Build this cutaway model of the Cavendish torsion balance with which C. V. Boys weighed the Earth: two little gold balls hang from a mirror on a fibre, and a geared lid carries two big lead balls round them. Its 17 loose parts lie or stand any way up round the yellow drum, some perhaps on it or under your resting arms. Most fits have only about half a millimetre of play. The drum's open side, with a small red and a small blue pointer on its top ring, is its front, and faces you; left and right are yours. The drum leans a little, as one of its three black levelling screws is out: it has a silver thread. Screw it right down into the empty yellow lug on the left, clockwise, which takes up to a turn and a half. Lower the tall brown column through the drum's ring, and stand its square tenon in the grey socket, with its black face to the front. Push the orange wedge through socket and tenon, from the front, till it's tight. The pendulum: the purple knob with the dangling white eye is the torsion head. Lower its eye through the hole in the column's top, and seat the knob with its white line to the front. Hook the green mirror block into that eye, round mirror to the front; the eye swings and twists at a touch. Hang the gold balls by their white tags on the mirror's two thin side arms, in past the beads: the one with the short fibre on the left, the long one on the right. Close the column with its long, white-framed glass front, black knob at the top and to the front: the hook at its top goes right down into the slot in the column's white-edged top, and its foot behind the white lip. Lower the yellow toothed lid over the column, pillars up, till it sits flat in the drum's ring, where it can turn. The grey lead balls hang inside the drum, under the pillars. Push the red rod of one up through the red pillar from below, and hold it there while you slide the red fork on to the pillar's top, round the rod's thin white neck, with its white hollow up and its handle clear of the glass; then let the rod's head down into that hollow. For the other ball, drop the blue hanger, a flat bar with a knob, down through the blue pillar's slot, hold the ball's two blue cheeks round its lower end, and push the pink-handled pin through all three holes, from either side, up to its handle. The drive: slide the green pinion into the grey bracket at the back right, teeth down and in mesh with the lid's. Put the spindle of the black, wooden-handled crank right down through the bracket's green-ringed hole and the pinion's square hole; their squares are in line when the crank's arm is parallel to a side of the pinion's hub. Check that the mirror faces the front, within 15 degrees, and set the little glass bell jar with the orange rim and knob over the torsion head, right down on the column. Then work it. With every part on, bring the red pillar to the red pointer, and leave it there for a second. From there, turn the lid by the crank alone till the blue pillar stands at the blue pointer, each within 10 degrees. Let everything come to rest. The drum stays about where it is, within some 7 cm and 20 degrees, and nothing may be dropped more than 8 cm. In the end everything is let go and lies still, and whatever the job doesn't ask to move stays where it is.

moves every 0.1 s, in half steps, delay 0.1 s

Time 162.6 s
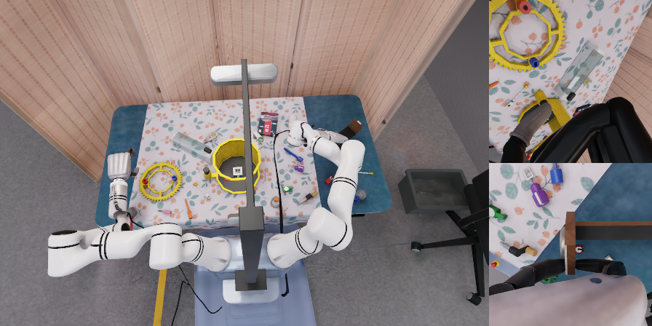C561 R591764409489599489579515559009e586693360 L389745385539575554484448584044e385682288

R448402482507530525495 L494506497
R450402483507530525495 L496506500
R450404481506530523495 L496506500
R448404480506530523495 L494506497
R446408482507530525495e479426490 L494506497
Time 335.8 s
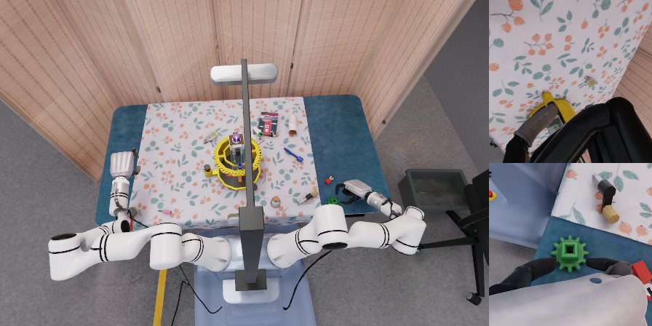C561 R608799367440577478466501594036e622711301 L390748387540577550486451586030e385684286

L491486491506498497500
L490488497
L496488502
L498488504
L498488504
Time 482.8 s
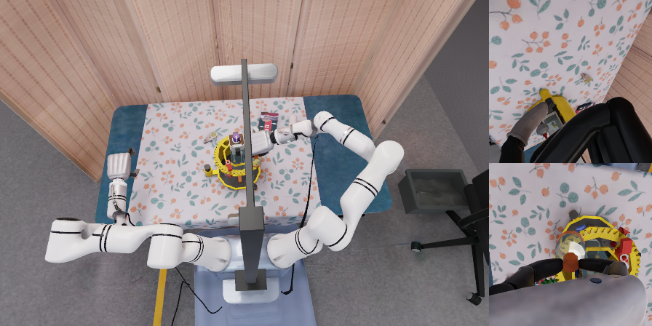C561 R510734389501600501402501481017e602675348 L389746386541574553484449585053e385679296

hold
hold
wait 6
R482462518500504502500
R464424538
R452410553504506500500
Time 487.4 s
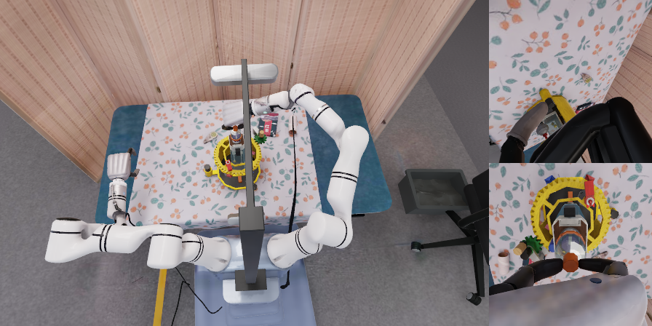C561 R491721409500600502401501490017e579671359 L389746386541574553484449584054e385679296

R502518500
R502512500
R502506502
R502504502
R502502502
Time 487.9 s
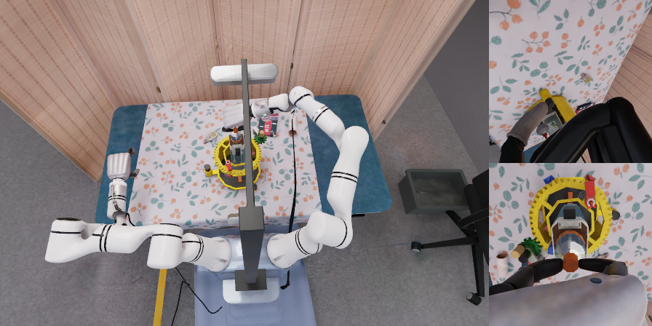C561 R491723409501600502401501490017e580672360 L389746386541574553484449584054e385679296

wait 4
R502506500504500500500
R502512500506500503500
R502512498
R500508500
R500510500
R502512500
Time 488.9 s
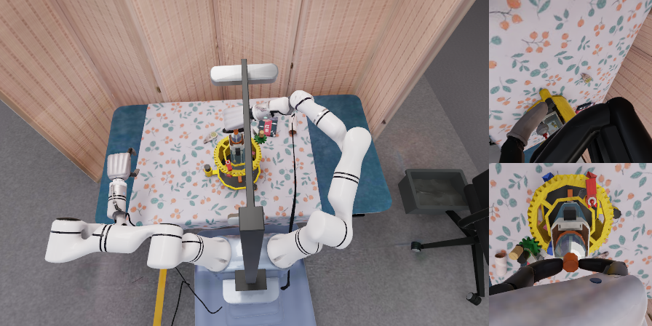C561 R491726409500600504401500489017e581673359 L389746386541574553484449584054e385679296

R502508502
R502506502
R502506502
R502504502
R502504502
R502504502
R502506502
R502504502
R502504502
R502504502
R502504502
R502504502
R502504502
R502504502500500498519
R504504502500500498519
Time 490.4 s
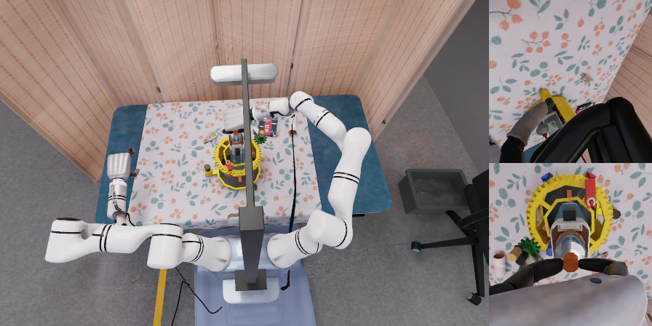C561 R491726409499600505401500490019e582674359 L389746386541574553484449584054e385679296

R502504500500500500508
hold
R498498496
R498496496
R498496496
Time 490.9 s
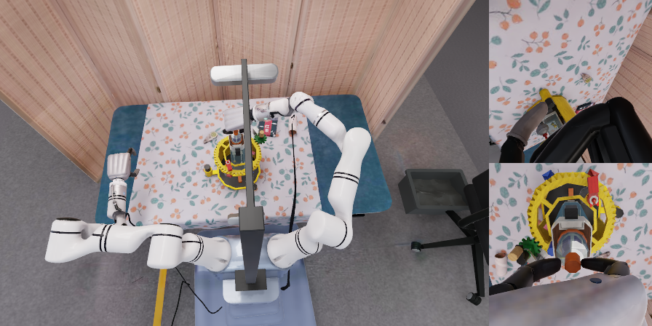C561 R492727409500600505401500490024e582674359 L389746386541574553484449584054e385679296

R498496496
R498496496
R498498498
hold
hold
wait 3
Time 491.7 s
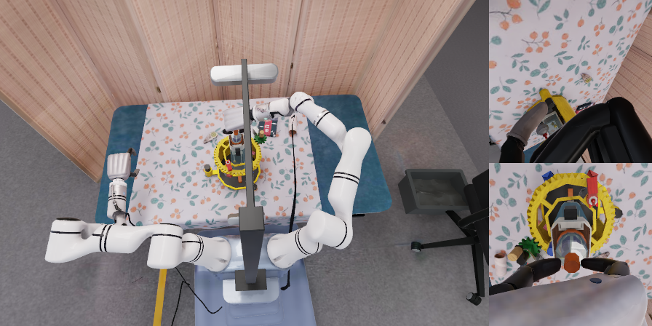C561 R492727409500600505401500490024e582674359 L389746386541574553484449584054e385679296

hold
hold
hold
hold
hold
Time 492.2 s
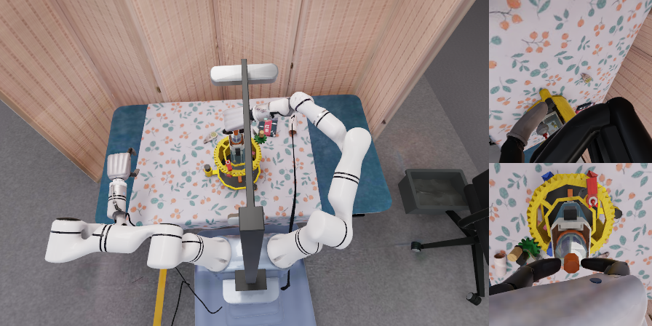C561 R492727409499600505401500490024e582674359 L389746386541574553484449584054e385679296

hold
hold
hold
hold
hold
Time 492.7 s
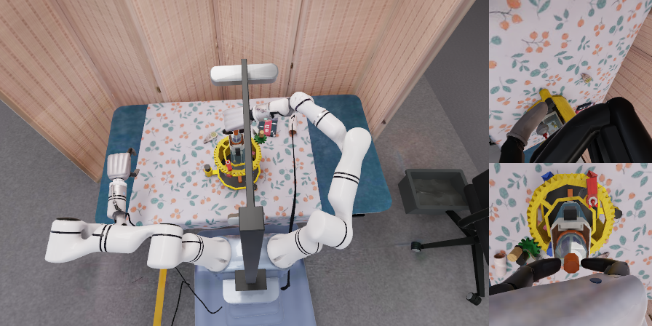C561 R492727409499600505401500490024e582674359 L389746386541574553484449584054e385679296

hold
R500474498500500500507
R500448498500500500507
R529440513500510500505
R558448524500520500500
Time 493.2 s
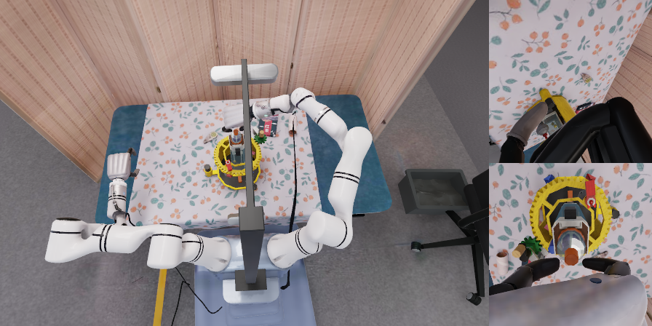C561 R493719409499600503400500492028e583671358 L389746386541574553484449584054e385679296

R567488529500528498500
R562522525498530500500
R550536519498524498500
R542542520500524498500
R538552520500524500500
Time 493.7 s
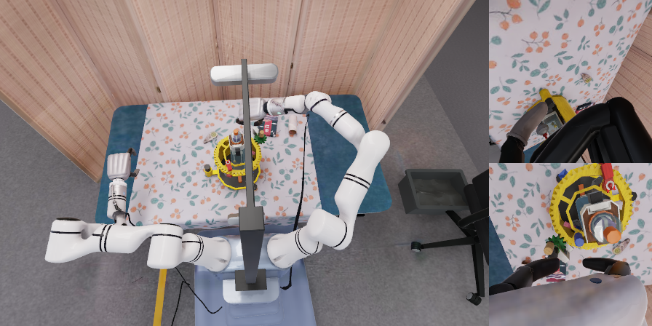C561 R507722415500600502401499516028e591667352 L389746386541574553484449584054e385679296

R540558520498524498500
R525536513500516498500
R519526512502512498500
R521528514500512500500
R523530512498512500500
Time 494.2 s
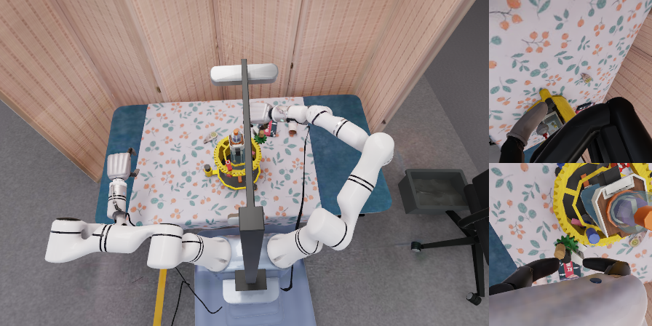C561 R514732418500600501405500530028e595667350 L389746386541574553484449584054e385679296

R517526510498510500500
R513520507500508498500
R512518505500506498500
R510514505500504500500
R509512507500506500500
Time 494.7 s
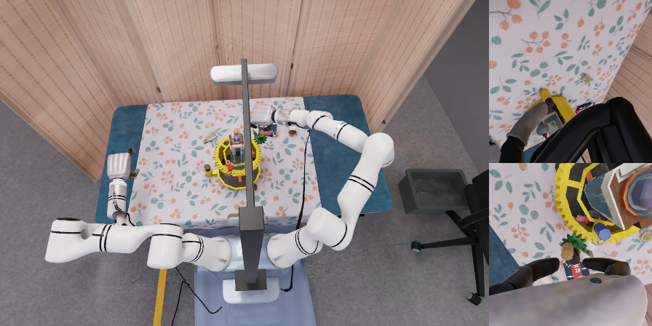C561 R517737420500600500407500536028e596668350 L389746386541574553484449584054e385679296

R509512507
R510512505502504498500
R508510505
R504506502
hold
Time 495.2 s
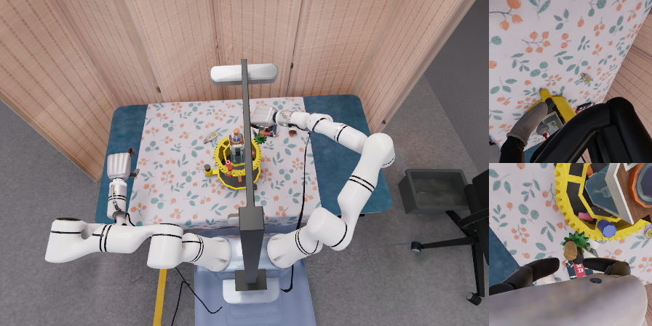C561 R518739421500600501408500539028e596669350 L389746386541574553484449584054e385679296

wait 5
R502514500
R500524500
R500528498
R500522498498500502500
R500516498
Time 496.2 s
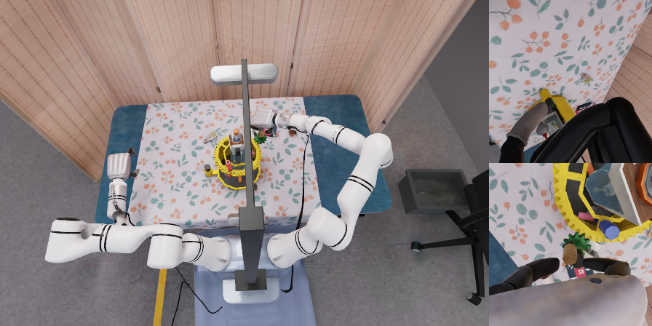C561 R518744421500600500408500540028e596671351 L389746386541574553484449584054e385679296

R500512500
R500512500
R500514500
R500514500
R500510500
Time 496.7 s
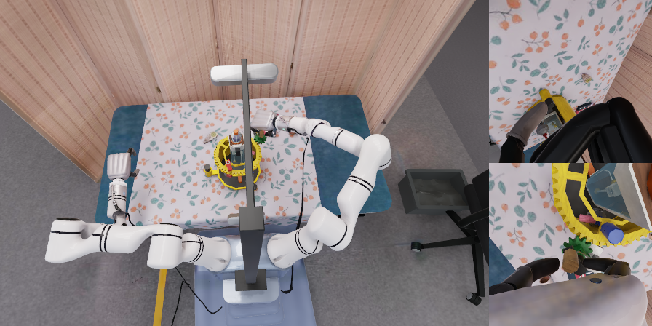C561 R518747421500600500408500540029e597674352 L389746386541574553484449584054e385679296

hold
hold
hold
hold
R502500500500500500468
R500500500500500500468
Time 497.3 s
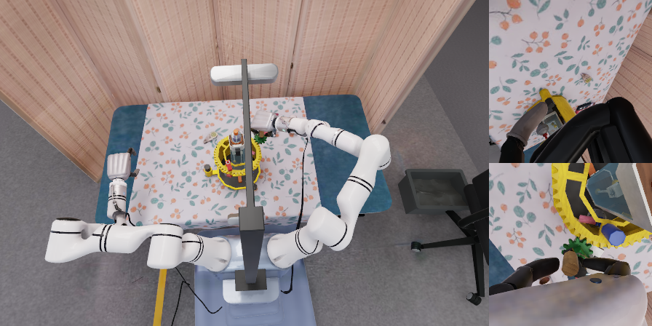C561 R518748421500600500408500540018e597675352 L389746386541574553484449584054e385679296

R500498500500500500487
R500498500500500500487
R500498500500500500487
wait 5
R492500499500500500505
R486500499
R480500502
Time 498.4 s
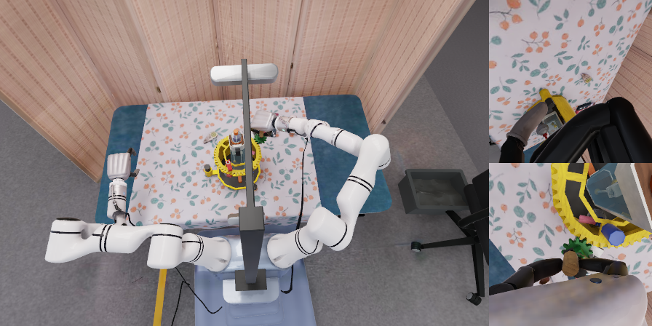C561 R517748421500600500408500540018e596674352 L389746386541574553484449584054e385679296

R477500504
R483500504
R487500507
R487502509
R487502511
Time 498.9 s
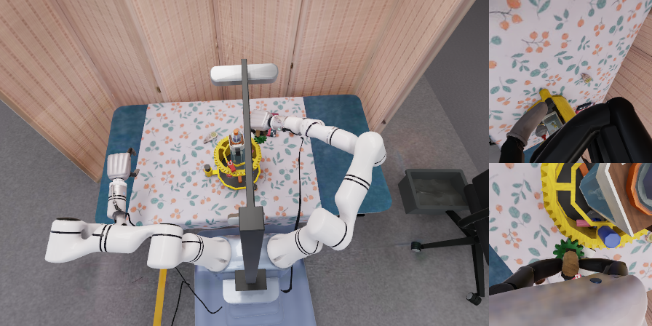C561 R513748423500600500408500540018e592674354 L389746386541574553484449584054e385679296

R491500507
R493500507
R493502511
R495502510
R498502504
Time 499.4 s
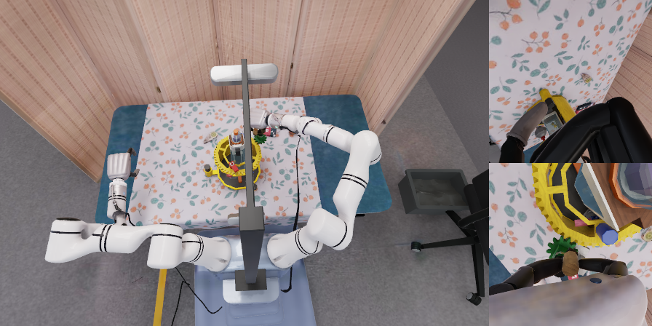C561 R511748425500600500408500540018e590675356 L389746386541574553484449584054e385679296

hold
hold
hold
hold
hold
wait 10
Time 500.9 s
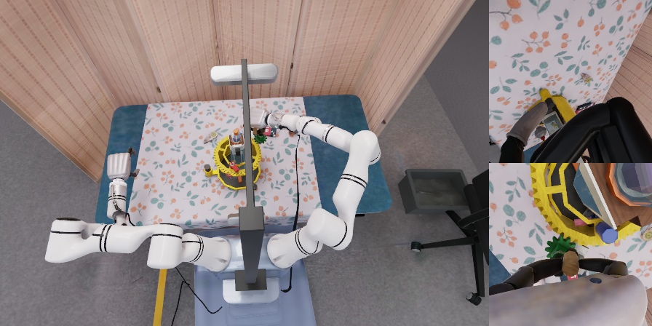C561 R511748425500600500408500540018e590675356 L389746386541574553484449584054e385679296

hold
hold
hold
hold
hold
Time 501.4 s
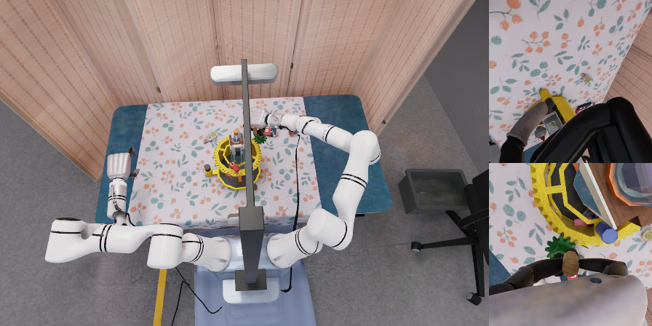C561 R511748425500600500408500540018e590675356 L389746386541574553484449584054e385679296

hold
hold
hold
hold
hold
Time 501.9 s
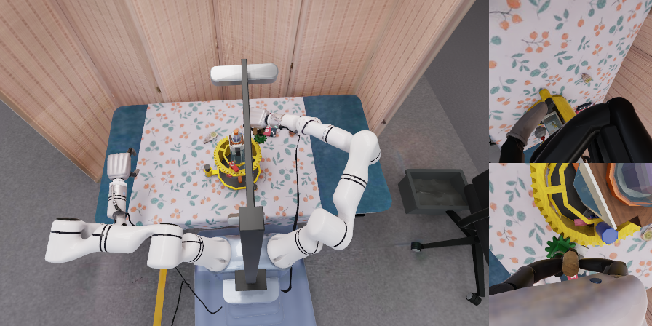C561 R511748425500600500408500540018e590675356 L389746386541574553484449584054e385679296

hold
R505500492
R510500485
R520498482
R526498481
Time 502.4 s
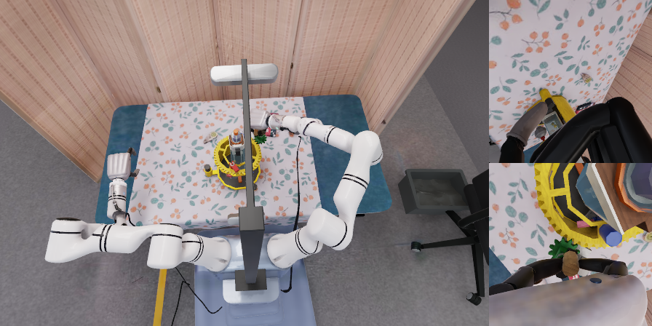C561 R513748423500600500408500540018e592675354 L389746386541574553484449584054e385679296

R531498487
R533498495
R534498504
R533498509
R528498519
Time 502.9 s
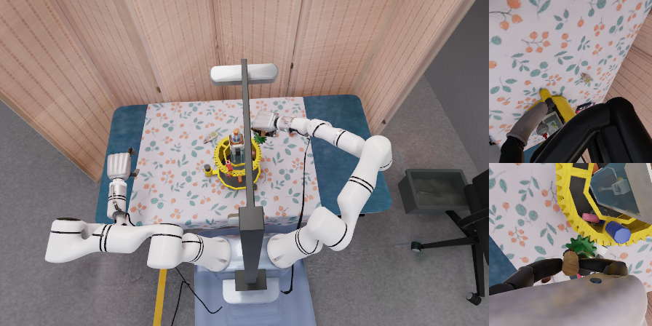C561 R522748422500600500408500540018e598676351 L389746386541574553484449584054e385679296

R524498523
R517498528
R513498533
R504498537
R498498538
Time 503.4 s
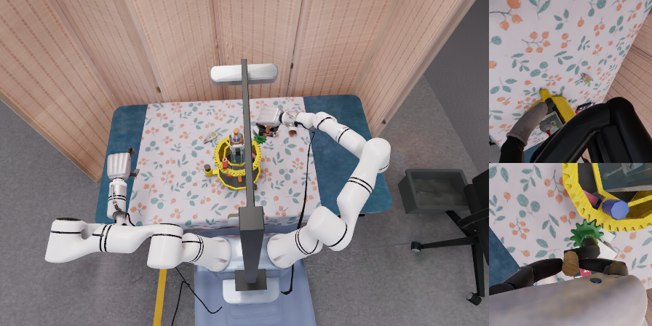C561 R525748429500600499408500539018e597681353 L389746386541574553484449584054e385679296

R488498535
R481498532
R473498525
R470498519
R467498509
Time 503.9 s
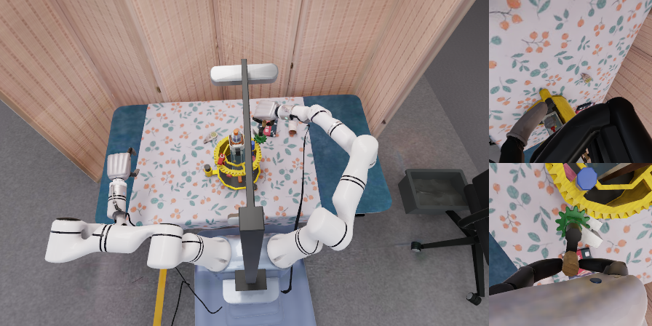C561 R520748435500600499408500539018e591683357 L389746386541574553484449584055e385679296

R466498502
R464498494
R465498486
R472498477
R477498471
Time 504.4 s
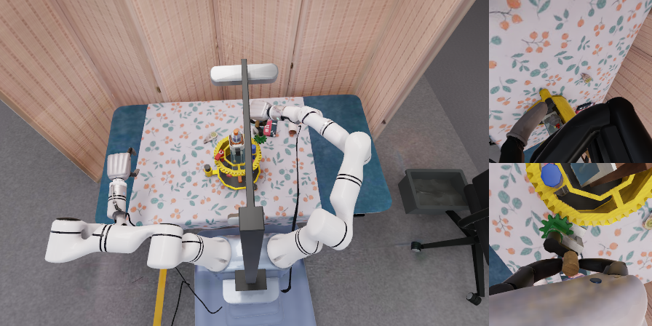C561 R513748434500600500408500540018e587680358 L389746386541574553484449584055e385679296

R483498466
R490498463
R502498464
R509498467
R519498472
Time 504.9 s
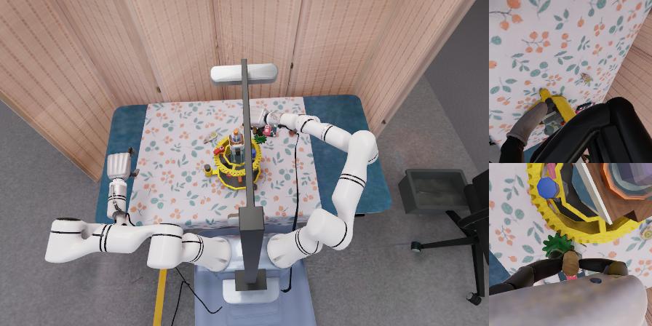C561 R511748425500600500408500539018e590676356 L389746386541574553484449584055e385679296

R525498474
R530498483
R531498489
R534498498
R536498506
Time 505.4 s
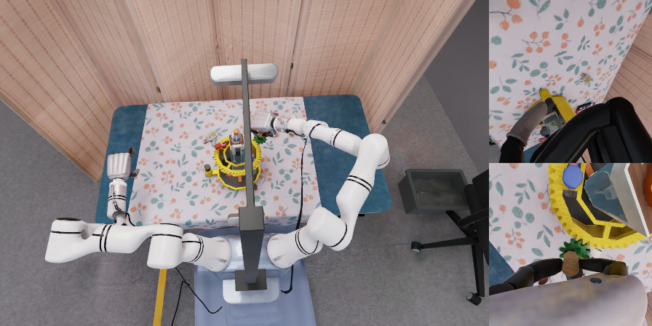C561 R519748421500600500408500539018e596675352 L389746386541574553484449584055e385679296

R531498513
R526498517
R517498512
R510498515
R510498517
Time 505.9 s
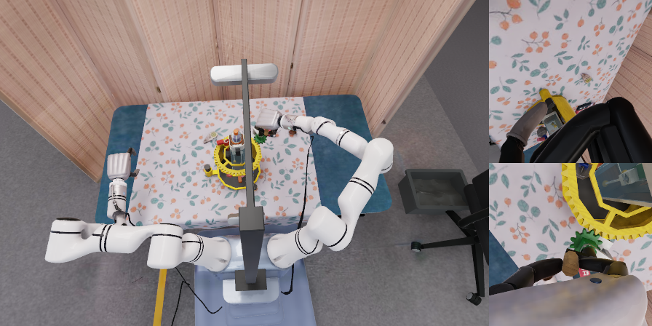C561 R524748424500600500408500539018e599679351 L389746386541574553484449584055e385679296

R510498519
R506498517
R505498513
R503498512
R500498516
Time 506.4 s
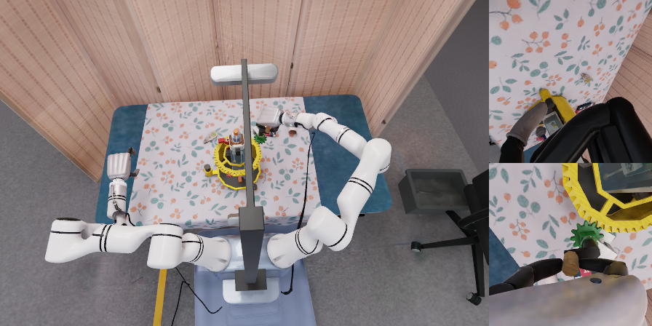C561 R525748427500600499408500539018e598680352 L389746386541574553484449584055e385679296

R500498516
R499498510
R500498504
hold
hold
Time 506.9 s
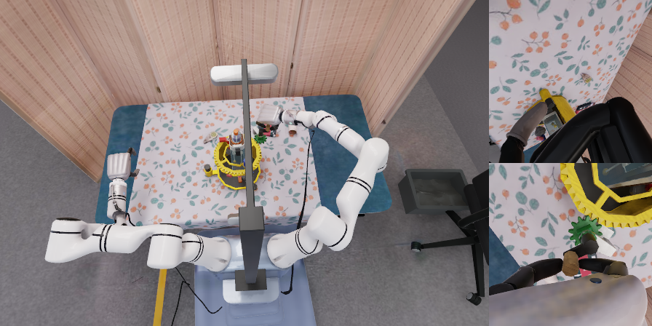C561 R525748429500600500408500540018e598681353 L389746386541574553484449584055e385679296

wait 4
R500498502502500500519
R500498502500500500519
R500498500500500500509
hold
hold
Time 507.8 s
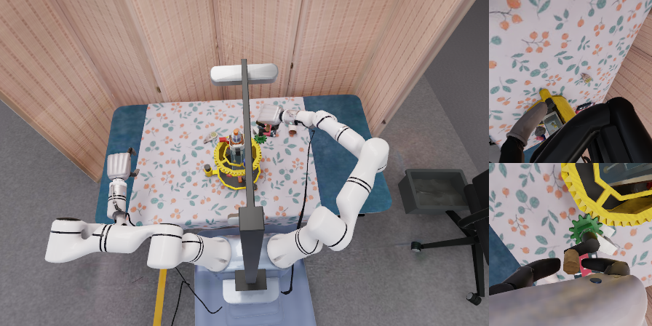C561 R525748429501600500408500539025e598681353 L389746386541574553484449584055e385679296

hold
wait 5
R498474500
R500448500
R522436516502510496500
R545436529503520492500
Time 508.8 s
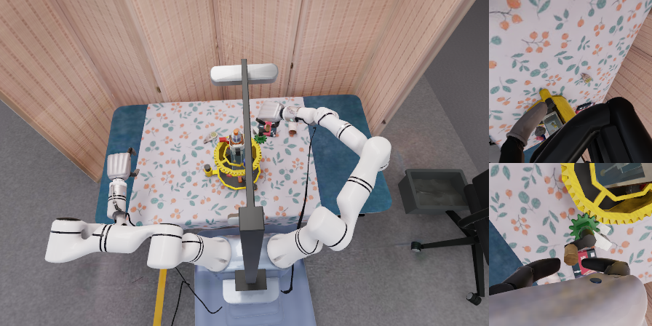C561 R527739430500600499410500543026e597675351 L389746386541574553484449584055e385679296

R559448534507526491500
R561460532509528493500
R550476523507522493500
R551480515510524499500
R559482510514530505500
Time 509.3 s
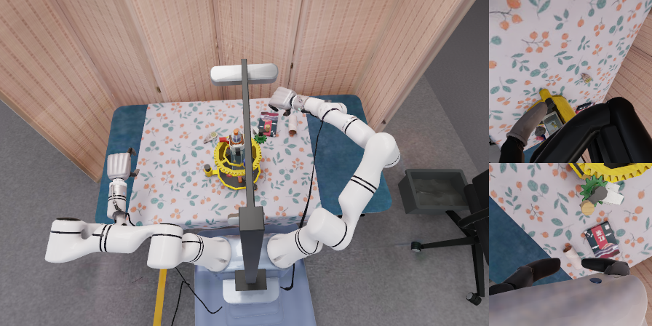C561 R539729437503600504422500563026e597662345 L389746386541574553484449584055e385679296

R570490501515532510500
R569498491515530514500
R569510479512528519500
R569514475514528524500
R564518468512524523500
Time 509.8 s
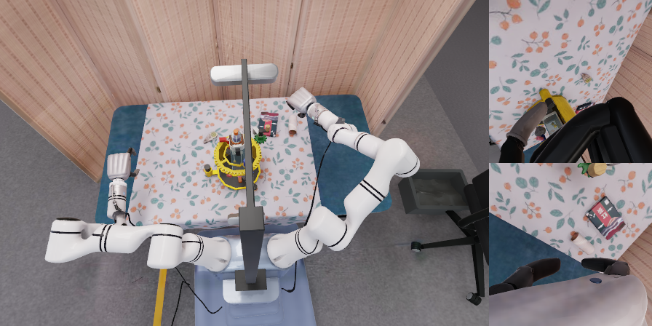C561 R557730434491598518444480580026e604658336 L389746386541574553484449584055e385679296

R560518466512520523500
R543514476508514517500
R541516474506512517500e525518474
R547516469508514521500e530524467
R554524467504514517500
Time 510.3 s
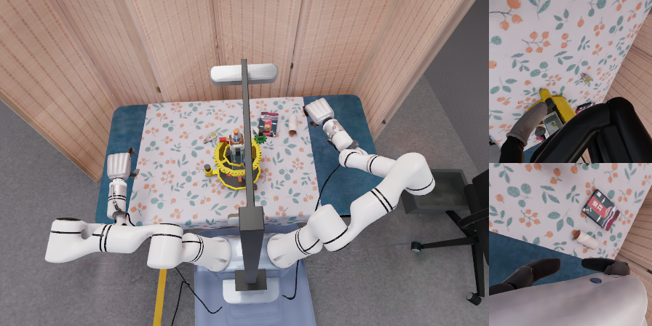C561 R570734426476593528462465585026e614665326 L389746386541574553484449584055e385679296

R550522467504512519500
R552520467508512519500
R556524466506514519500
R554522463504512521500
R556522464504512521500
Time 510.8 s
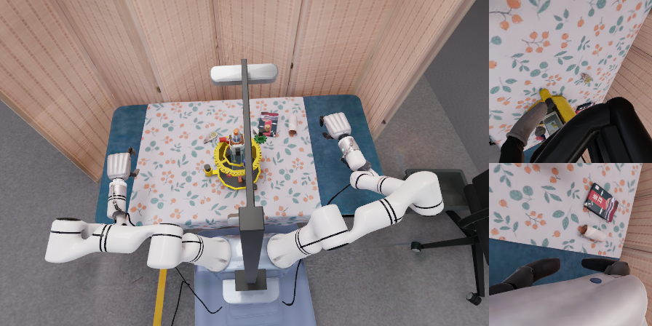C561 R583739417462586535479455587026e621674316 L389746386541574553484449584055e385679296

R560524466504512517500
R538516478503508510500
R532516481501506508500
R530512481503504510500
R534516479501506506500
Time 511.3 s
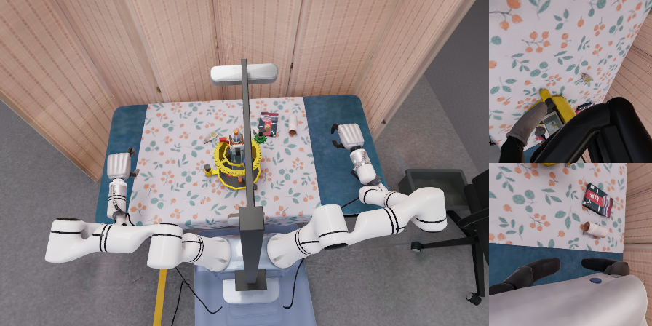C561 R594742411454579540491451587026e623679309 L389746386541574553484449584055e385679296

R526514485501506506500
R519510488501504506500
R517510490
R515508492500502502500
R513508491500502504500
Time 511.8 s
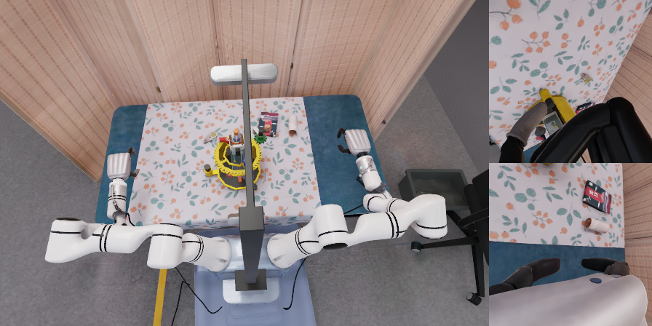C561 R598744408452577543496450586026e624682306 L389746386541574553484449584055e385679296

R513508491500502504500
R515508492500502502500
R511506495
R504504498
hold
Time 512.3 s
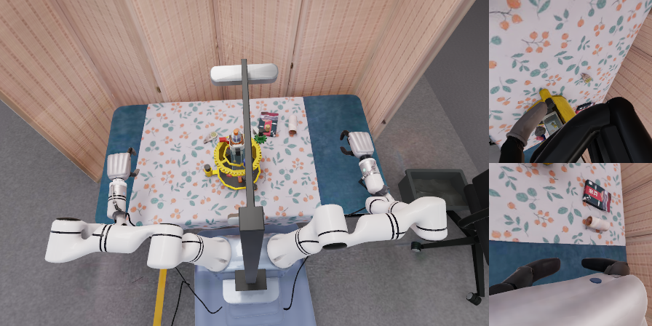C561 R601745407451576543499450586026e624682304 L389746386541574553484449584055e385679296

hold
hold
hold
hold
hold
